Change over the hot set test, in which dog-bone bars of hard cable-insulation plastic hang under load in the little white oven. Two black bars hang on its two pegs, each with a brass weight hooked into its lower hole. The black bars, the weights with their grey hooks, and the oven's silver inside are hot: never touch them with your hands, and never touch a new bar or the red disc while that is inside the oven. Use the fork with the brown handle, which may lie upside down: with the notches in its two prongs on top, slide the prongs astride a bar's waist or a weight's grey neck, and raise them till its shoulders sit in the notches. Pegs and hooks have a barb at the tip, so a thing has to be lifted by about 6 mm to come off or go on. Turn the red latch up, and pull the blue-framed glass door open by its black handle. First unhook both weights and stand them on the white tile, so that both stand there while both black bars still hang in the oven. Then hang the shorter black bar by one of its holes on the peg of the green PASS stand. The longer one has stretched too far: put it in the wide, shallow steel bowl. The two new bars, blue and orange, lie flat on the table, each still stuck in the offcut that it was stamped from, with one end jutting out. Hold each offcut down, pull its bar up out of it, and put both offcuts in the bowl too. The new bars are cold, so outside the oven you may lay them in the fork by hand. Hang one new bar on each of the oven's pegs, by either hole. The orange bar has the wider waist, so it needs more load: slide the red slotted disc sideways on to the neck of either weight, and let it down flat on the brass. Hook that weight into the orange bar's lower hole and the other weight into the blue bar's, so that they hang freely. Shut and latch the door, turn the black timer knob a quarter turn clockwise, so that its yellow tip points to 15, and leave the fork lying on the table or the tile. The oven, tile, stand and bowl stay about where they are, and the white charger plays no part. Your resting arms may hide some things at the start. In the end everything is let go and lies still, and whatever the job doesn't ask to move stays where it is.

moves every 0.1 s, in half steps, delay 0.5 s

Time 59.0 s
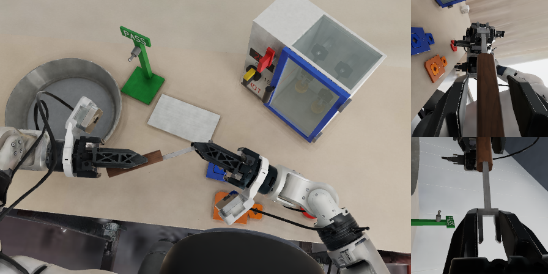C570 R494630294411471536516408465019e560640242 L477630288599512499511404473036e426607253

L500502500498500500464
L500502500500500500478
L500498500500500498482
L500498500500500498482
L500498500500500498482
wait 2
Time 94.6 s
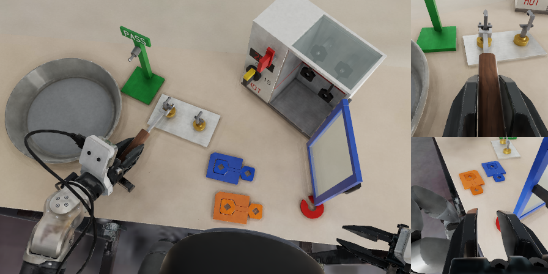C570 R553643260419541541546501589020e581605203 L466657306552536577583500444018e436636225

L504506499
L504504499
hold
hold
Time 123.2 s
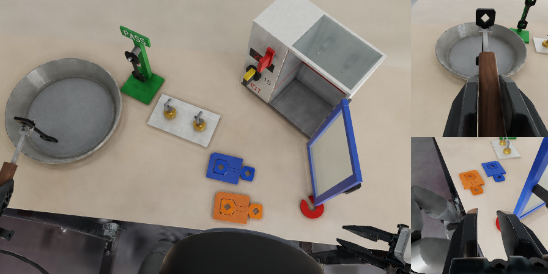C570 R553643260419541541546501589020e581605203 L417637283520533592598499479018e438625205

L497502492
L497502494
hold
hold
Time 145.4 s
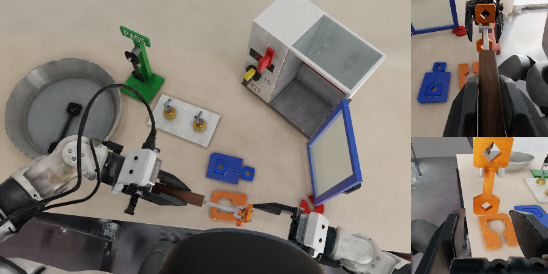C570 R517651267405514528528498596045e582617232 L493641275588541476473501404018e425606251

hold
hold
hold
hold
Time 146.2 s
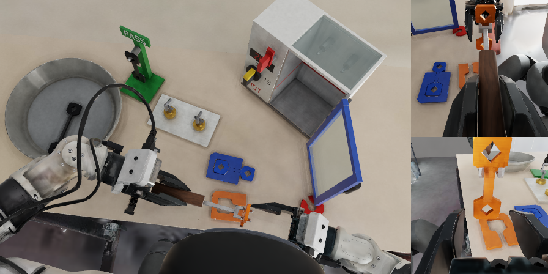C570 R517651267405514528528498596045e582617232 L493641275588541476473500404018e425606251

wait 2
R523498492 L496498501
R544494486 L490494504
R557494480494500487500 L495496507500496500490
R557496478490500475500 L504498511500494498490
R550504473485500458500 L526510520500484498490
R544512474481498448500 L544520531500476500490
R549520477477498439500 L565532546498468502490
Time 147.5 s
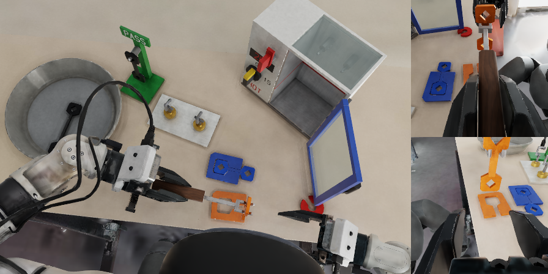C570 R529651263410533528528498596045e584605227 L494640278590540481479501402018e426607252

R589506497486502452500 L555518572499462506490
R572498494490502463500 L541504564499464506490
R554494493493502473500 L538490556499464504490
R528496495496500487500 L526478548501466504490
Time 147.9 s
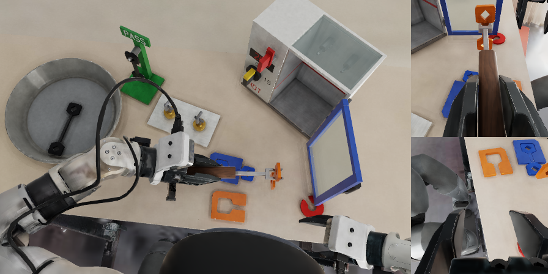C570 R540654261428566520526499597045e583593222 L508645289592538501501500400018e430618258

R516498499499502492500 L523466541500468502490
R507498503 L516448534502468502490
R505498505 L515438528502468500490e539506526
R505498505 L507430519504468499490e539502526
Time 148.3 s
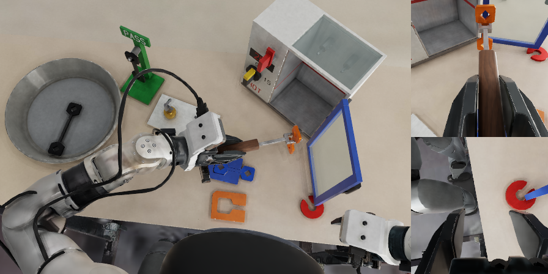C570 R552655260447583514525499597045e582588219 L517647300589540520522500402018e438624265

R507498505 L502424514504468499490
R505498503 L498430511504470501490
R502498502 L502440502502478502490
R502500502 L513462506502482502490
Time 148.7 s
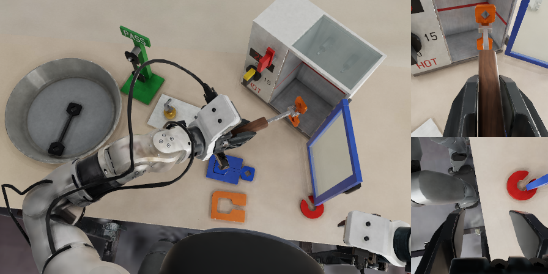C570 R555655259451587512525500597045e581587218 L521642308581542540544499410018e444625270

L522474510504486501490
L529488515502488500490
L529494515502488502490
L520494511504492501490
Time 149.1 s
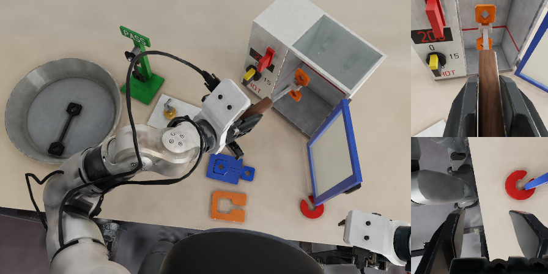C570 R555655259452587513525500597045e581587218 L521631311572542555561500421018e450625274

L511494504
L505494503
L506492501
L506490501
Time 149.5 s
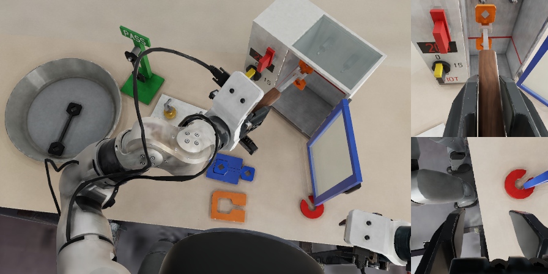C570 R556655259452587513525500597045e581587218 L523627312567542561567500426018e455623277

L506490501
L504492501
L502494502
L502496500
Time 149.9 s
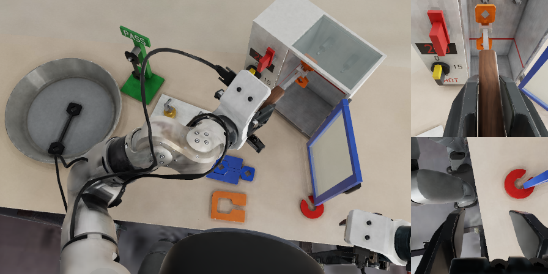C570 R556655260452587513525500597045e581587218 L525628314565543563570500428018e458623278

hold
hold
hold
hold
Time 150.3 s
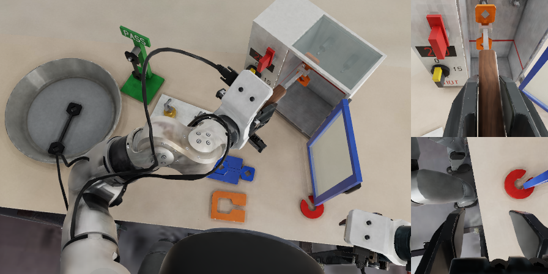C570 R556655260452587513525500597045e581587218 L526627314565542564570501428018e459623279

L505500503
L509498507500498498490
L512500510500494498490
L508500509
L503502508
L499502504
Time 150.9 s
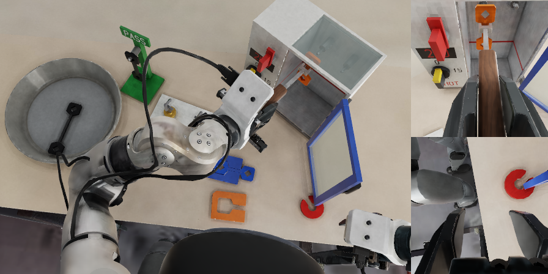C570 R556655260452587513525500597045e581587218 L526627314565542564569502428018e459623279

hold
hold
hold
L503502504
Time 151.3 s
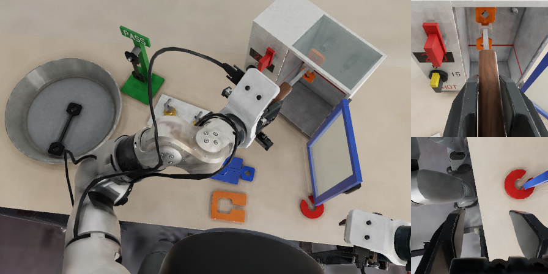C570 R556655260452587513525500597045e581587218 L528626315564541565571501429018e461623279

L505502505
L505502505500498500490
L507500505500496500490
L509498505
L507498505500496500490
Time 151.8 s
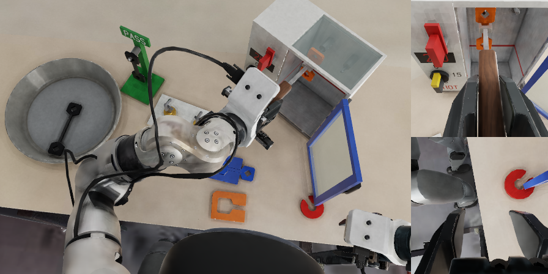C570 R556655260452587513525500597045e581587218 L528626315564541565571501430018e461623279

L503500504
hold
hold
hold
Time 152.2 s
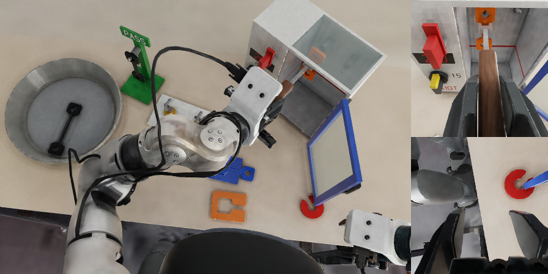C570 R556655260452587513525500597045e581587218 L529627316563541566572501431018e462623279

hold
L505500503
L509498505500496500490
L513498506
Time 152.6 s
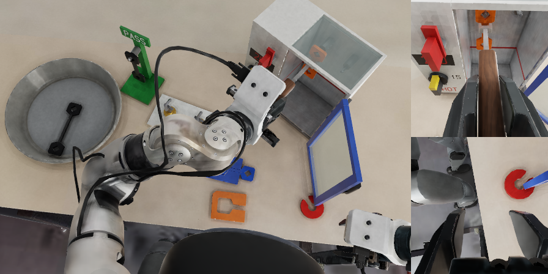C570 R556655260452587513525500597045e581587218 L530627316562541567573501432018e464623280

L512500508500496500490
L505502507
L503502504
hold
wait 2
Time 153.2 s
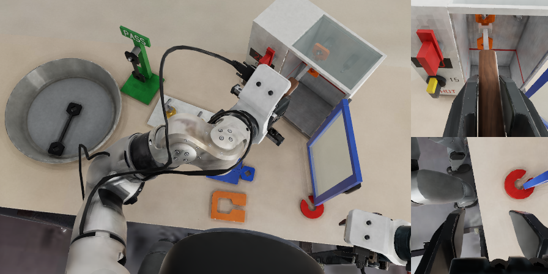C570 R556655260452587513525500597045e581587218 L531626317561541568574501433018e465623280

L500506500
L498512502500504500490
L496516503
L494520503498504502490
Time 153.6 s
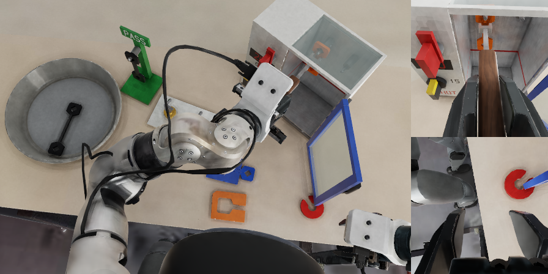C570 R556655260452587513525500597045e581587218 L532627318560541569575501434018e466623280

L496520503498504502490
L494522503498504500490
L494518503
L496510501
L498504498
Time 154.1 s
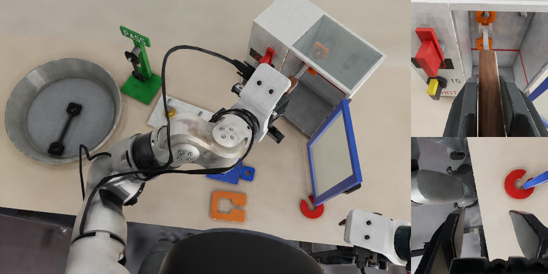C570 R556655260452587513525500597045e581587218 L531628318561541568574502433018e465623280

L498506498
L498506498
L498504498
hold
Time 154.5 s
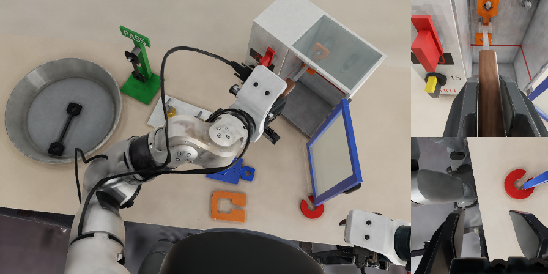C570 R556655260452587513525500597045e581587218 L531631319562541567573501431018e464624279

hold
hold
hold
R481504495499504506500 L495502495
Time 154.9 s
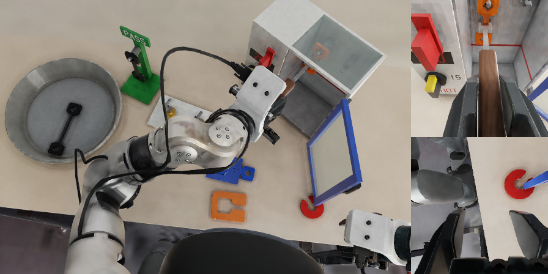C570 R556655260452587513525500597045e581587218 L531631319562541567573501432018e464625279

R462510492498508514500 L490500488
R420518485494516525500 L487500484
R389524480490522534500 L487496482
R378522484487522529500 L478496475
R381516492487520518500 L470496467
R398506509486510500500 L463508460500512502490
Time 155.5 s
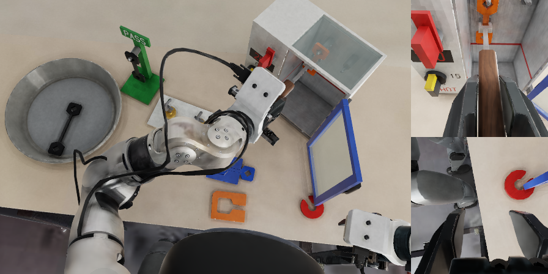C570 R554655259451586513526500596045e581587218 L530631318562541566573501431018e463625279

R411498523485502486500 L462516456499526504490
R439494537487496470500 L438536446496536511490
R460492539485492458500 L422548434494544513490
R485490555487488445500 L402554427494540515490
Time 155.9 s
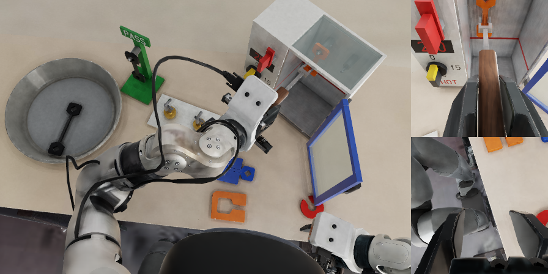C570 R539658258439578516535508593045e583591221 L528632315562542566572501431018e461626277

R498488569488486439500 L398548426496538515490
R512492585489488437500e402478606 L407534431496536513490
R520498596492490439500e395474585 L417522439500538512490
R524502591496492450500 L442508457501534508490
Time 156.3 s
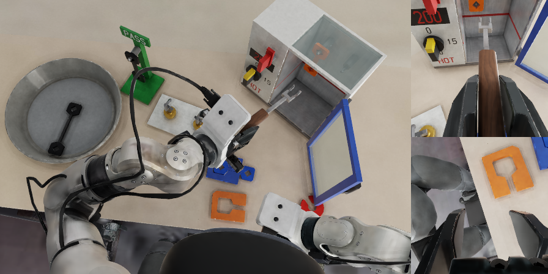C570 R520657264444582512536511593045e581600240 L517638306569547555562502421018e447626270

R526502591503496461500 L459502473503530506490
R521506565502500475500 L476496488505522503490
R513506553503500483500 L478502492501516504490
R508500533505500491500 L487500498500508502490
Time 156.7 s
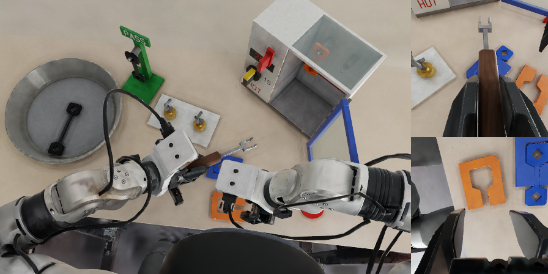C570 R517656276475597501527506596045e566597261 L498650292572560535544500410018e429619253

R504496522505498495500 L492502501
R502492514 L494502501
R500490512506498499500 L494504501
R500490512506498499500 L494502501
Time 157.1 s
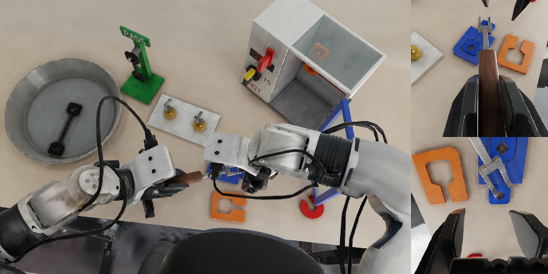C570 R519657287495600497524504597045e554594268 L491651286575562523529500404018e424612245

R500490510506500499500 L494502501
R499494508 L496502503
R499496504
R498496502
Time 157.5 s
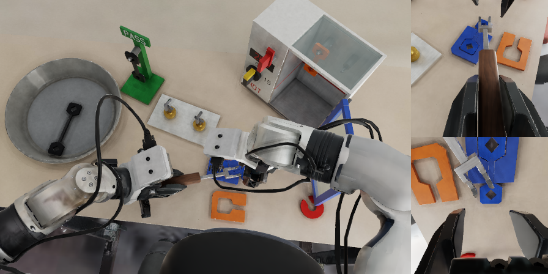C570 R520659290498600497525504597045e552594269 L490651285576562520525501403018e424611245

hold
hold
hold
hold
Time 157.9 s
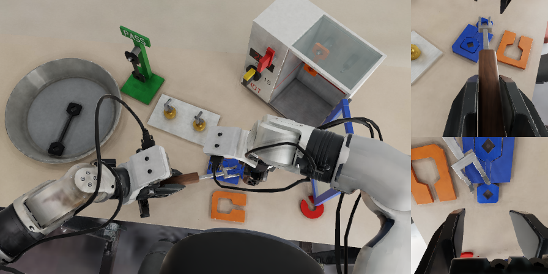C570 R520658290499600498524502597045e552594269 L490651285575563520525501403018e424610245

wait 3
R500516502 L499518496
R498528502 L501532492500502500490
R498532500 L501532492
R500530502 L501528492
R500528502 L501522496
R500526502 L501522496
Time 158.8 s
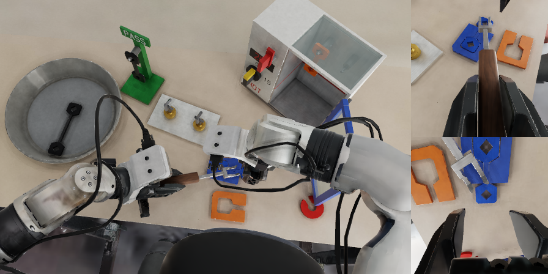C570 R520657291499600499525501597045e551594269 L490651285575563520525500403018e424611245

R500522502 L500518498
R502520500 L502510498
R502522500 L502504498
R502522500
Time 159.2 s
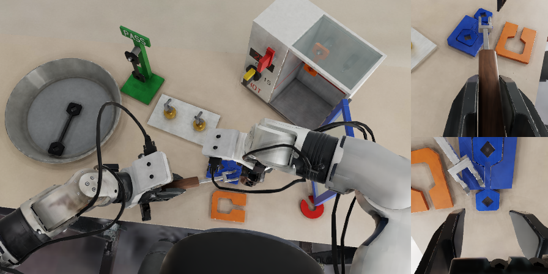C570 R519662291498600499525502597045e551597270 L490656284575563520525501403018e424614244

R502518500
R502510500 L499502496
R502506498
R502506498
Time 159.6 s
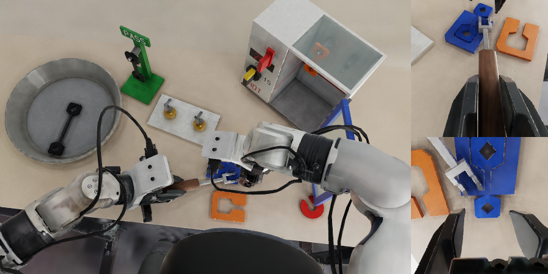C570 R519665291498600499525502597045e550599270 L490659284575563520525501403018e425615244

R502506498
R501504496
R500504498
hold
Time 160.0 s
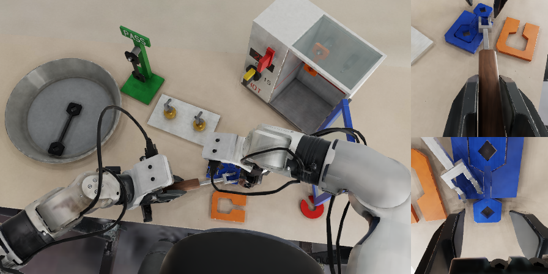C570 R519667291498600499525501597045e550601270 L490659284575563520525501403018e425615244

hold
R500502498500498500460
R500502498500498500460
R502502500500500500469
R502502500500500500474
R502502500500500500474
R502502500500500500474
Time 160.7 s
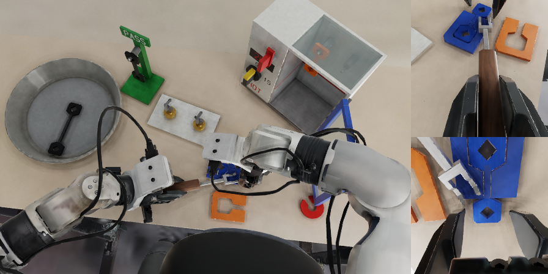C570 R519667291498600499525502597038e550601270 L490659284576563520524501403018e425615244

R502492500
R502482500
R502474502
R502468502
R500476502
R500486498
R498494498
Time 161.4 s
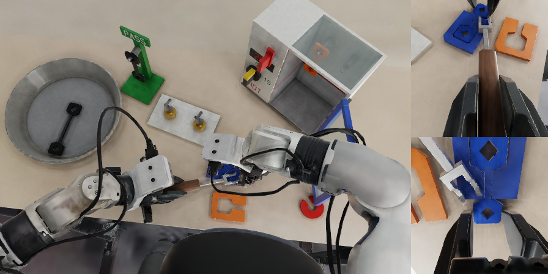C570 R519667291498600499524501597027e550600270 L490659284576563519524501403018e424615244

R498494500
R498494500
R498494500
R498494500
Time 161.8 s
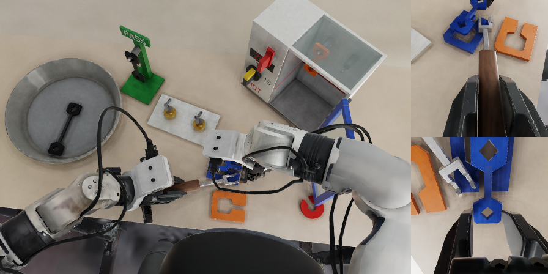C570 R520664292499600500524500597027e551598270 L490659284576563519524501403018e424615244

hold
hold
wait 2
R500484498500500502490 L500490500
R499468494501500504490 L498480498
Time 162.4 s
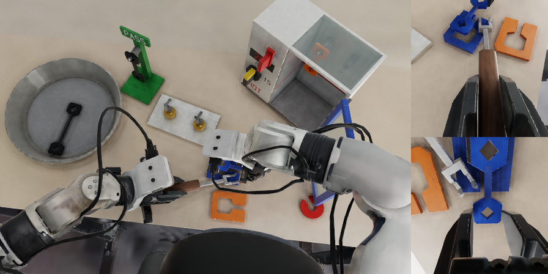C570 R520663292499600500524500597027e551598270 L490659284576563519524501403018e424615244

R491464469506502521490 L490470491
R481468446508504537490 L484460489
R467470426511502553490 L465450498505502493490
R452468419514498560490 L449442511509502490490
R446468422517494564490 L458438525512508490490
R441470427517492566490 L473440531515512493490
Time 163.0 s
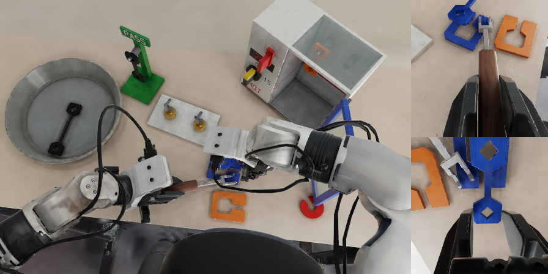C570 R520660291496600501525500597027e554596268 L488658283574565519524500403018e424613243

R443474439519490566490 L499436531510530496490
R449476448521488565490 L515428528503542495490
R457480463523488565490 L514430524499542484490
R464482470524488567490 L502444510494534475490
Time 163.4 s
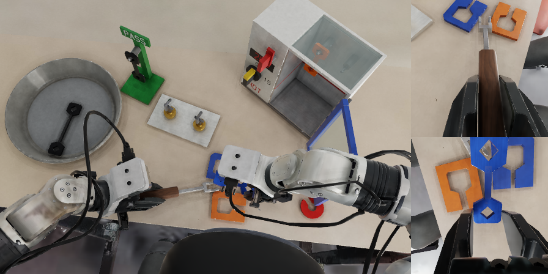C570 R517655279468594507529503596027e569600259 L479654280573566516526496403018e422605238

R479486481524490567490 L487474496494528465490
R492488489523492565490 L481496481498530462490
R506492499523494561490 L476520468496532462490
R514494502520494557490e488566464 L472530464501534469490
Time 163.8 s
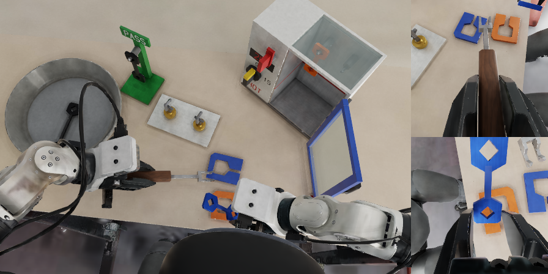C570 R510653269435575513526506596027e579606245 L478644285574567505506501400018e423601243

R517496503516496546490e485558472 L490524467505522479490
R517494507514500534490 L507516472504510487490
R511494504507500519490 L525500478505500493490
R503496495502500510490 L534490486507494493490e494472491
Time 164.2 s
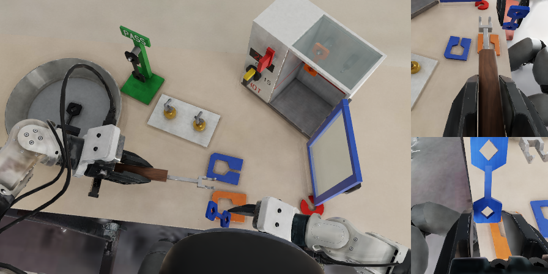C570 R508651267413547518523504597027e582613234 L477639285584553490490497401018e424601247

R499498492497500507490 L527486493509496492490e497474496
R494498491497498505490 L521482503509498490490
R496500490497500505490 L513486504506500489490
R494498491497500505490 L509486505505500493490
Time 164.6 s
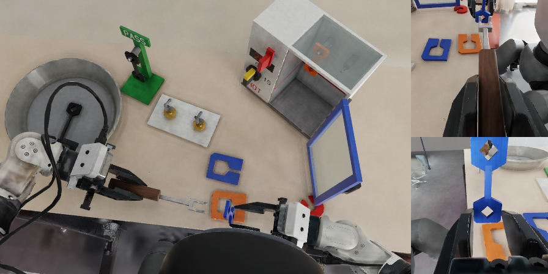C570 R511652268404518520520499598027e580622229 L475645278588542478477496403018e424610245

R495498493 L507486505505500493490
R495498495 L507486505505500493490
R497500496 L507490503503500493490
L505494503
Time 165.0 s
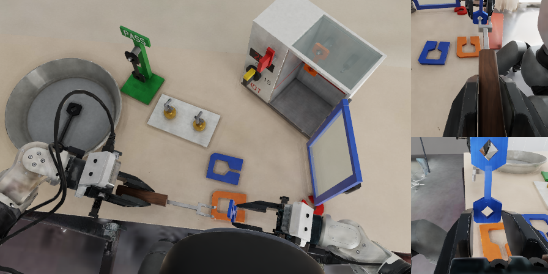C570 R512651269403516520520498598027e580623229 L477645276588543480479497402018e423607244

L502496502
hold
hold
hold
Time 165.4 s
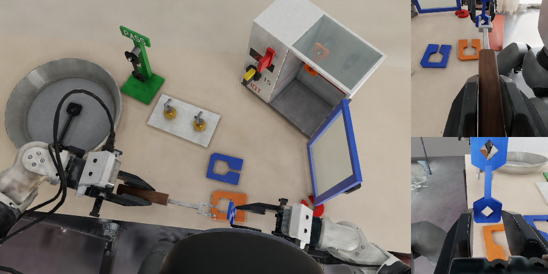C570 R511651268403515520520499598027e580624229 L478644276589541481479499402018e423607244

hold
L510500496
L519500493
L523500490
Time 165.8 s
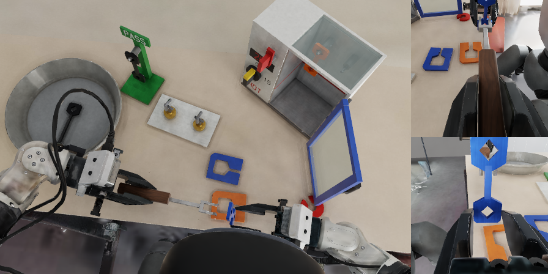C570 R511651268403514520520499598027e580624229 L478644277590540481479500402018e423607245

L521502490
L511504492
L511504494
L511504496
L510504496
